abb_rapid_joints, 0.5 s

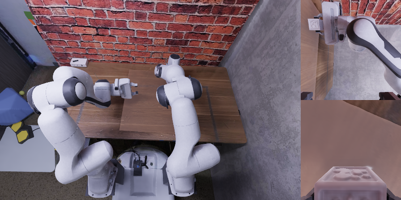R joints 17 51 -19 -89 21 137 105, 695 -233 42, 0 -1 -100, -94 -34 0, 52. L joints 29 28 -31 -130 -84 103 108, 494 42 209, 4 -100 0, 1 0 100, 77. Camera -125 -31 1111, 51 -2 -86, -1 -100 2
T_ROB_R: MoveAbsJ [17.3,51.4,-18.5,-89.0,20.8,136.9,105.1], vmax, fine, tool0;
T_ROB_R: g_MoveTo 52.1;
T_ROB_L: MoveAbsJ [29.3,28.0,-30.9,-129.7,-84.2,102.6,108.3], vmax, fine, tool0;
T_ROB_L: g_MoveTo 77.2;

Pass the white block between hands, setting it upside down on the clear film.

T_ROB_R: MoveAbsJ [17.2,52.4,-18.4,-88.6,21.0,137.5,105.0], vmax, fine, tool0;
T_ROB_R: g_MoveTo 46.9;
T_ROB_L: MoveAbsJ [29.3,28.0,-30.9,-129.7,-84.2,102.7,108.3], vmax, fine, tool0;
T_ROB_L: g_MoveTo 77.7;
